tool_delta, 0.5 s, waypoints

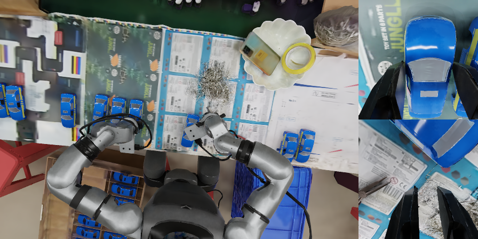R 103 770 -135, 0 100 -2, -49 2 87, 19. L -163 778 -151, 0 100 -2, -99 0 12, 48. Camera 804, 0 98 -18, 100 0 0

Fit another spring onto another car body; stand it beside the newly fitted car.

R500500500500501501501 L502501501501500501515
